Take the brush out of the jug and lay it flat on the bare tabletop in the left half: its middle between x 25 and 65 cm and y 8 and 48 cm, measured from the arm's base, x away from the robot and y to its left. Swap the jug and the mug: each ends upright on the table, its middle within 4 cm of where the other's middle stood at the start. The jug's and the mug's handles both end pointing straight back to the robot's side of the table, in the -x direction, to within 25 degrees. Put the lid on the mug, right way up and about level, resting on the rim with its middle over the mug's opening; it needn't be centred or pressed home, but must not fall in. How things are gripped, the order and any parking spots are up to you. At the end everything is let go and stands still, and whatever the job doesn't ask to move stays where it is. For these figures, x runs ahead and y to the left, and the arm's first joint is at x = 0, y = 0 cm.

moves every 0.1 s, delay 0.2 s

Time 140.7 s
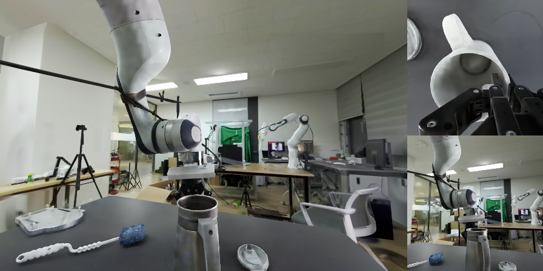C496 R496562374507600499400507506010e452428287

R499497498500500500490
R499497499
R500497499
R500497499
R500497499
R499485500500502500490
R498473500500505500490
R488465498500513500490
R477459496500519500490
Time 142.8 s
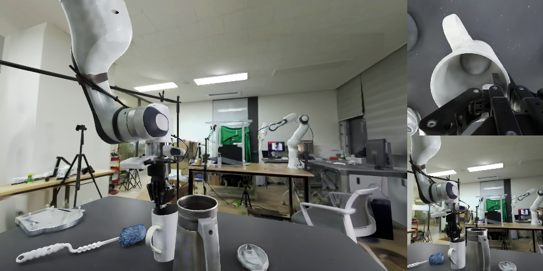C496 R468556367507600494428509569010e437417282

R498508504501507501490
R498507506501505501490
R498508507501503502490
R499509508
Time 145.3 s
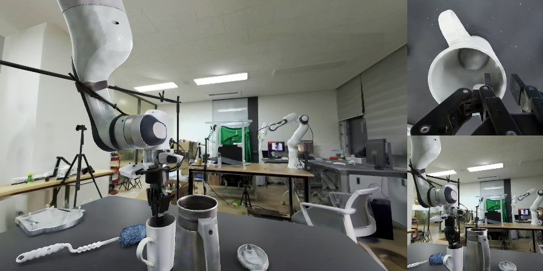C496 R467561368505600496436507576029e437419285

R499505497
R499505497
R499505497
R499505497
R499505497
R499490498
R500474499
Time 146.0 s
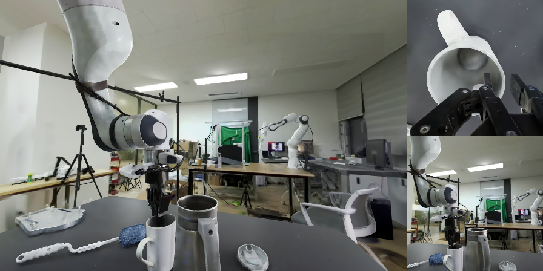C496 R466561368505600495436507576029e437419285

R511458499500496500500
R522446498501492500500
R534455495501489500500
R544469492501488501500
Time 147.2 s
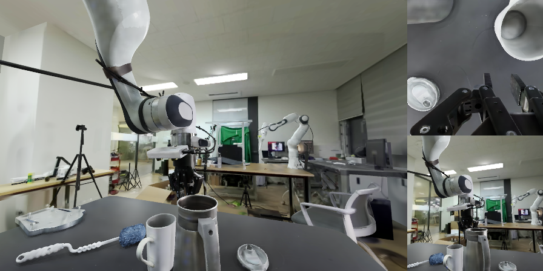C496 R490548365504600497419505559029e442417279

R541519504502486502500
R533515504502490501500
R534518504502490501500
R534521506503488501500
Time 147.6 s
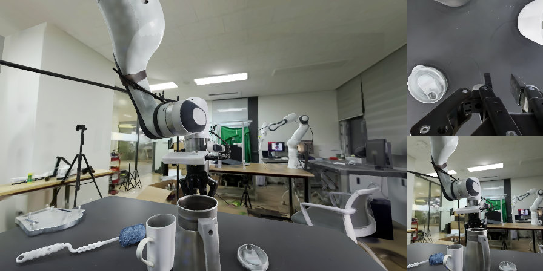C496 R501552364503600497413504549029e448421282

R538524507503486501500
R531520507503490501500
R532522507503490501500
R533524508503489501500
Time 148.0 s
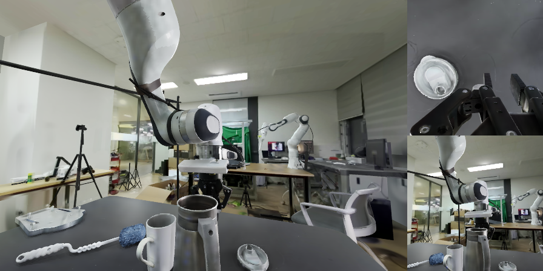C496 R510558363502600497408503539029e454426284

R534525508503489501500
R530522508503491501500
R526521508503492501500
R521519508503494501500
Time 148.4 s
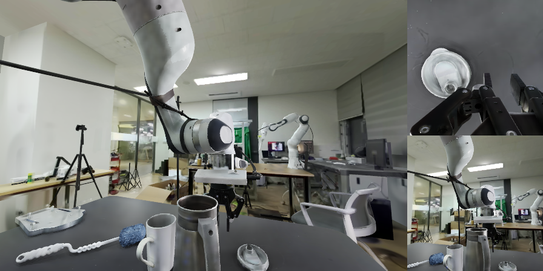C496 R519565363501600497404502529029e460432286

R518516508503495500500
R515514507503495500500
R513511506503496500500
R512509506503496500500
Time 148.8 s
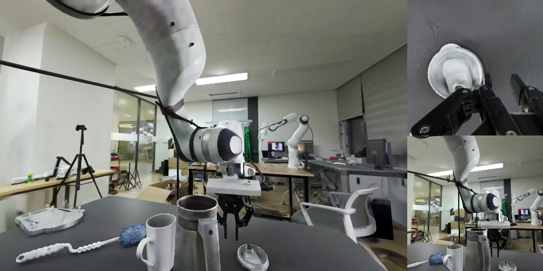C496 R525571363500600497403500524029e464438287

R511508506503497499500
R511507505503497499500
R511507505502497499500
R510506505502498499500
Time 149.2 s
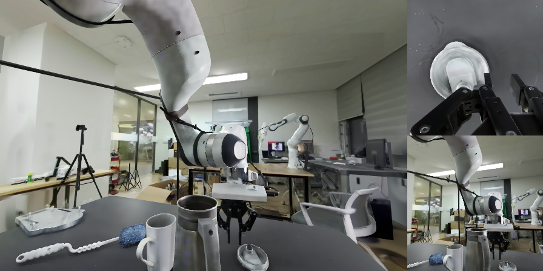C496 R527574363499600498402500521029e466441288

R509504505502498499500
R507502504
R506500503
R505499503
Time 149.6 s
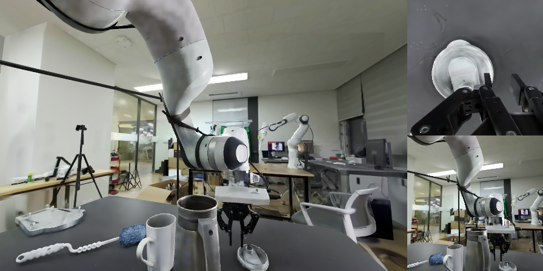C496 R528576364499600498402500519029e467443288

R505499502
R505499502
R504499502
R504499502
R504499502
R504499502
R504499502
R504500502
R504500501
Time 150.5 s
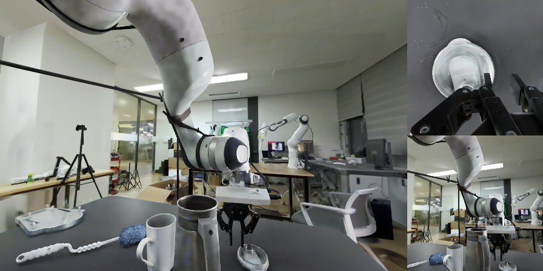C496 R529575364499600498402500518029e468443288

R502501501
R501501502
R500501502
R500501502
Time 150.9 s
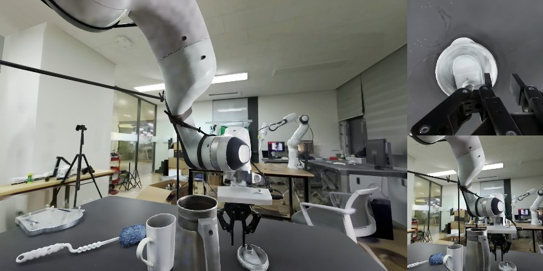C496 R529575364500600499402500518029e469444287

hold
hold
hold
hold
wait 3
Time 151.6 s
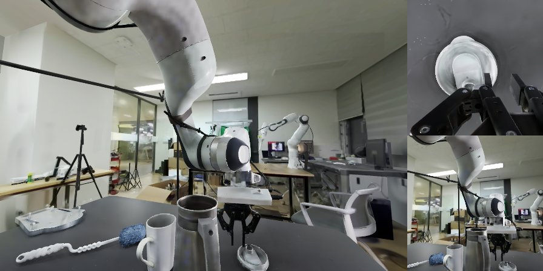C496 R530576365500600499402500518029e469444288

hold
R500506500
R499511500
R499514500
R500514500
R500512500
R501511501
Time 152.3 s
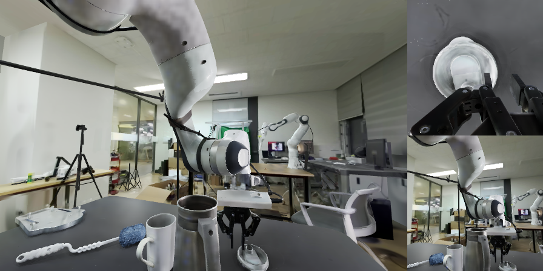C496 R529578365500600500402500517029e469445288

R502510501
R502509501
R502508501
R502505501
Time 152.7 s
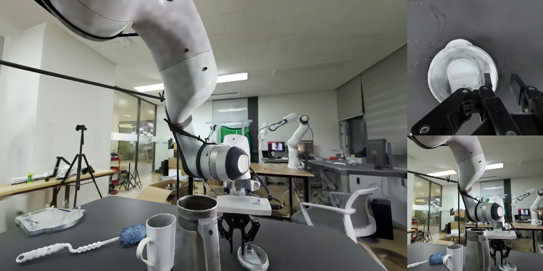C496 R529582364500600500402500517029e470447289

R502502501
R502501501
hold
hold
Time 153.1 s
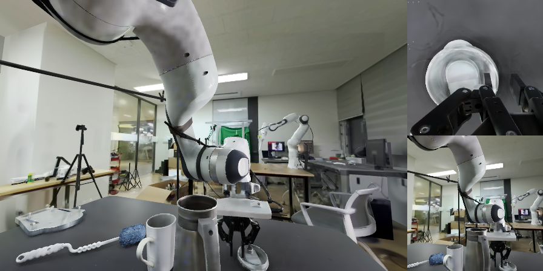C496 R529583365500600500402500517029e470448289

hold
hold
R501500500500501500471
R500500500500501500471
R500500500500500500475
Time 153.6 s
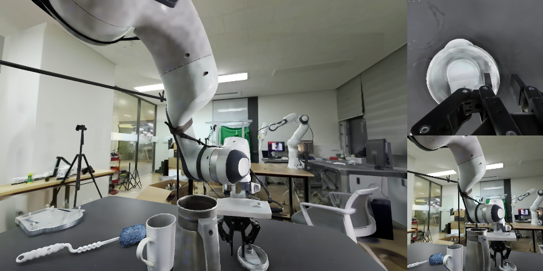C496 R529583365500600500402500518027e470448289

R500500499500500500484
R500500499500500500494
R500500499500500500494
R500500499500500500495
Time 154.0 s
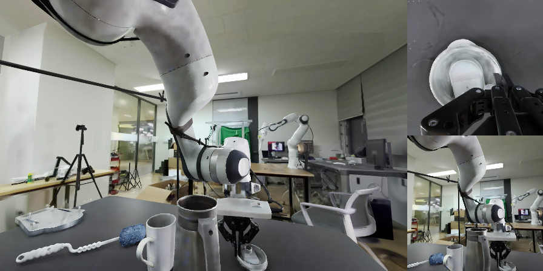C496 R529583365500600500402500518006e470448289

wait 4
R500488499
R500477499
R497459499
R492443498
R474435494
R456432490
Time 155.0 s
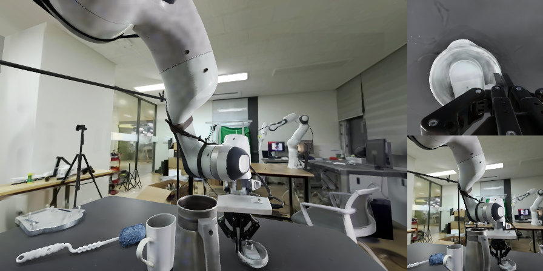C496 R531579366501600501402501518006e469446288

R438437486498500502495
R445455485498501502495
R440459482498501502495
R443465481498501503495
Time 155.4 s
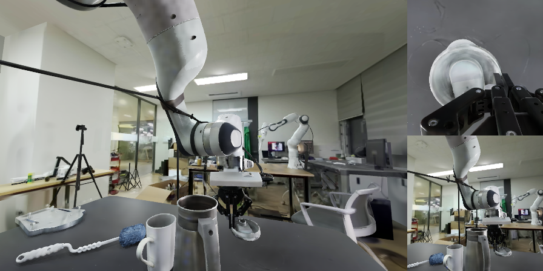C496 R524563368502600502402502518006e464435285

R443466482498501503495
R444466483
R444467484
R443469483
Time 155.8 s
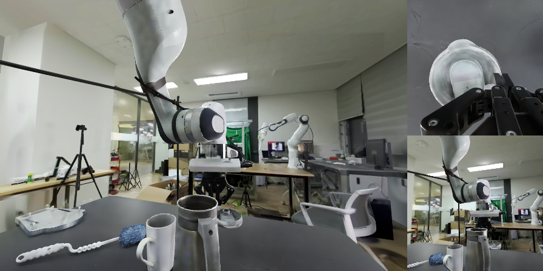C496 R510555367501600501402501518006e456425281

R443470483
R442474483
R441477483
R441480483
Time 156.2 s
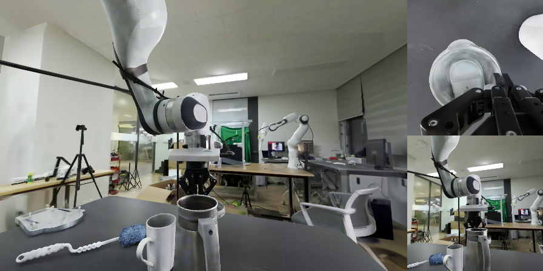C496 R496548366501600501402501518006e448418277

R442485483
R442488484
R445491485
R451497487
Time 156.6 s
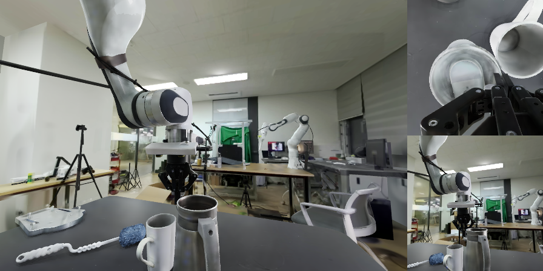C496 R481545364500600500402500517006e442413274

R458501488
R465503489
R475501490
R482502491
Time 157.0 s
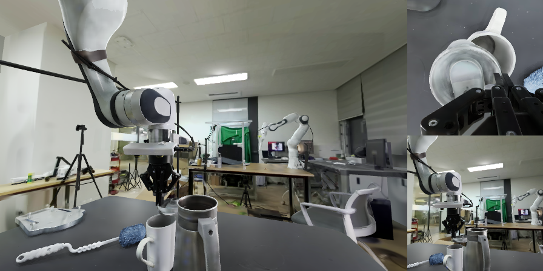C496 R468546363500600499402500517006e437411272

R487503493
R489504493
R490505494
R491503496
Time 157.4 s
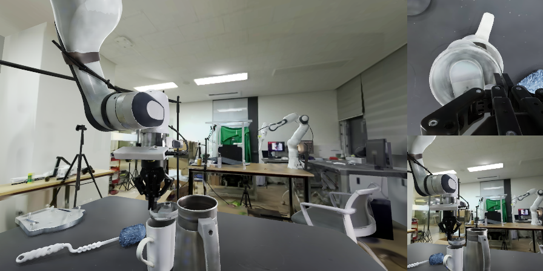C496 R464548362500600499402500518006e436411272

R493505497
R494506498
R495508498
R496508498
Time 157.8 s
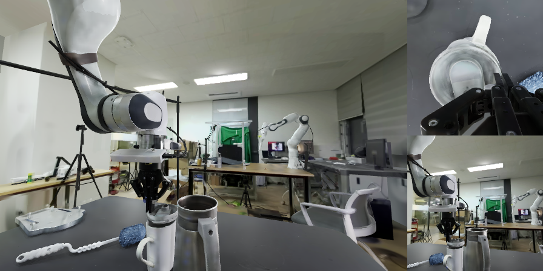C496 R463550361500600500402500518006e436411273

R496506498
R497503498
R497501498
R497500498
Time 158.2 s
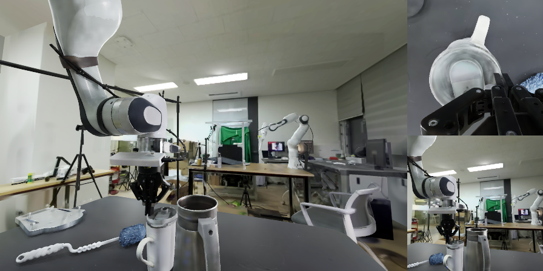C496 R462552361499600500402499519006e437412274

R497499498
R498499498
R498499497
R499499497
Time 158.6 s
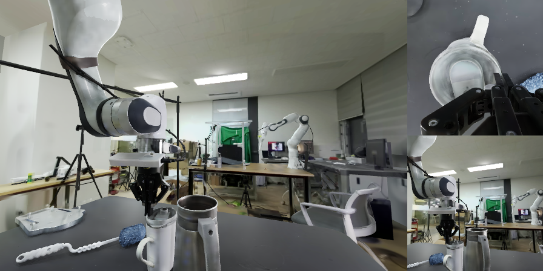C496 R462552361499600500402499519006e437412274

R499499497
R500499497
R500499497
R500499497
R500499497
R500499497500500499517
R500499497500500499517
R500499497500500499516
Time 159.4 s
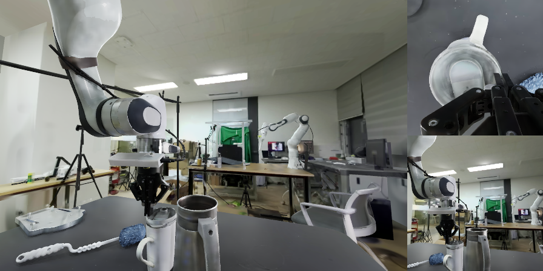C496 R462552361499600500402499518006e436412274

R500499497500500499507
R500498498
R500498498
R500497498
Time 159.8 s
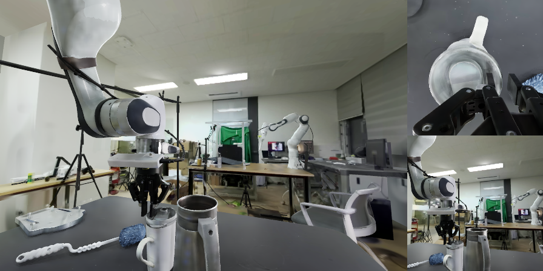C496 R461552361500600500402500518023e436412274

R501497498
R501497498
R501497498
R501497498
R501483498
R501469498
R504451492500502500500
R507437485499503500500
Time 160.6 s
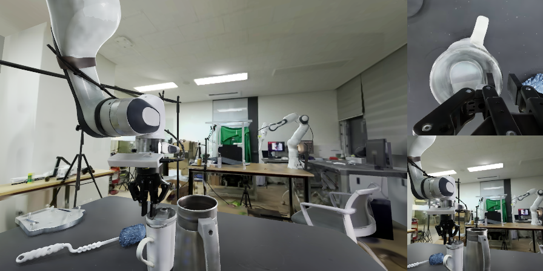C496 R462551361501600501402500519023e436411273

R518437470499504501500
R528443457499505501500
R532459451499504502500
R531472450499503502500
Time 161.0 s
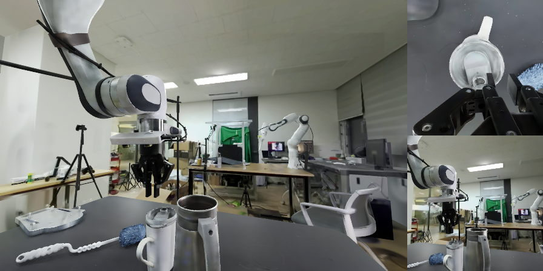C496 R466536359503600501403503523023e430406264

R527481454499502503500
R515488467499500503500
R514488470499500503500
R515487470499500503500
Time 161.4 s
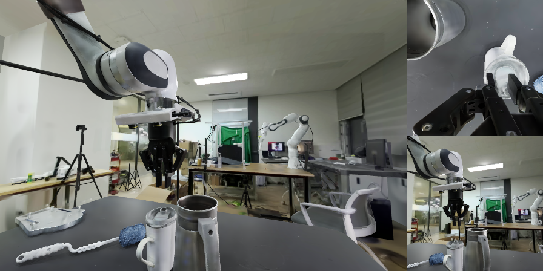C496 R477527346504600501404504528023e426402254

R518486469499501503500
R517487471499500503500
R514491474500500503500
R510495478500499503500
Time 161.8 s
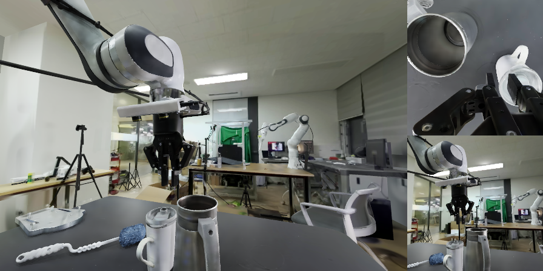C496 R483524338505600500405505530023e424401249

R508498481500499503500
R506499484500499503500
R505499487500499503500
R505499490500499503500
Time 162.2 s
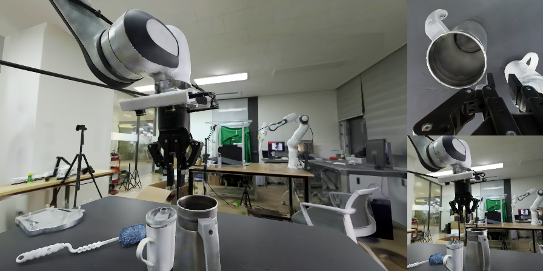C496 R487523332505600499405505532023e423401246

R505498491500498503500
R505498491500498503500
R505498490500498502500
R503498492
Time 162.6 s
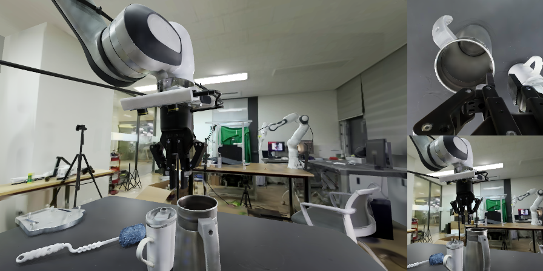C496 R489523329504600499406505533023e423401245

R502498494
R501498496501498502500
R500498497501498502500
R500498497501498502500
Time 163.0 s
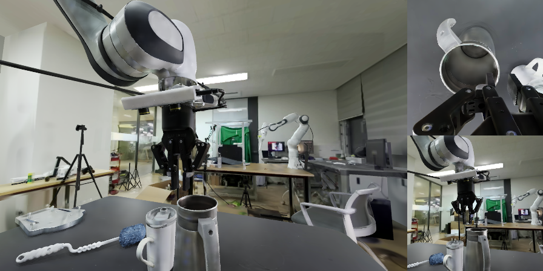C496 R490523327504600499406504533023e423401245

R500498498501498502500
R500497498501498502500
R500497498501498502500
R500498498501498502500
R500498498501498502500
R500498498501498502500
R501498498501498502500
R501498499501498502500
R500498499
hold
R499498500
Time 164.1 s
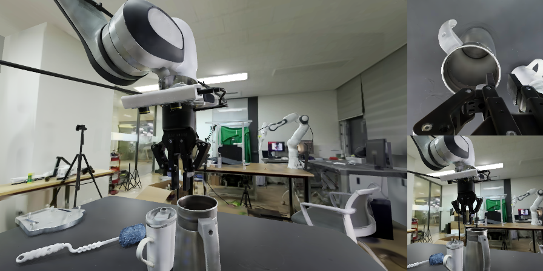C496 R490523327504600499406504533023e423401245

R499498500
R499499500
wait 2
R498508500500498502511
R498516500500498502511
R499519501500499502508
R500522503
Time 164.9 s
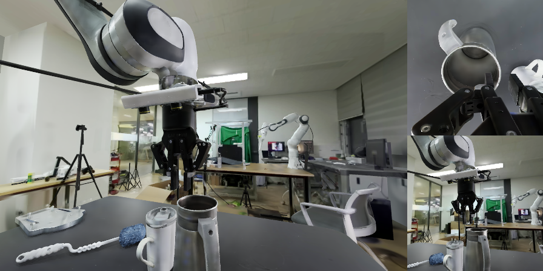C496 R490523326504600499405504532030e423401245

R502522505
R502521505
R502519506
R502517505
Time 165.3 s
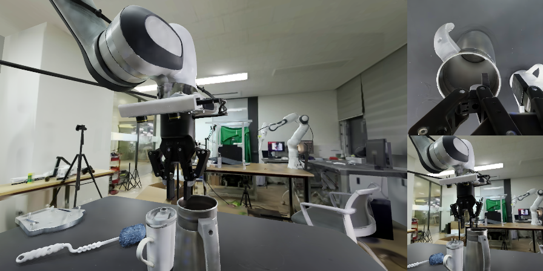C496 R489528325503600499405503532034e424401246

R502515505
R502515505
R502514505
R502511505
